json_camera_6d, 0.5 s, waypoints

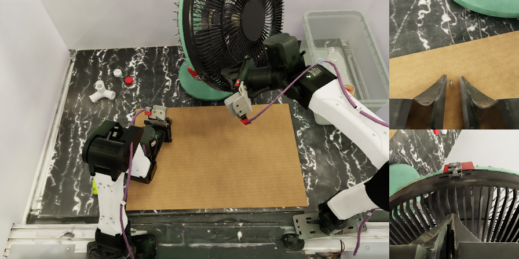R 80 -148 821, -83 1 56, -45 -61 -65, 0. L -98 -32 1090, 27 -75 60, 96 20 -18, 15. Camera 942, -5 -50 -86
{"right": {"position": [0.080, -0.148, 0.821], "rotation": [-0.332, 0.795, -0.508, -0.451, -0.607, -0.655], "gripper": 0.000}, "left": {"position": [-0.098, -0.032, 1.090], "rotation": [-0.011, -0.629, -0.777, 0.963, 0.204, -0.178], "gripper": 0.015}}

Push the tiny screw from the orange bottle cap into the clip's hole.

{"right": {"position": [0.080, -0.148, 0.821], "rotation": [-0.331, 0.794, -0.509, -0.450, -0.607, -0.654], "gripper": 0.000}, "left": {"position": [-0.100, -0.032, 1.091], "rotation": [-0.008, -0.633, -0.774, 0.964, 0.201, -0.175], "gripper": 0.015}}
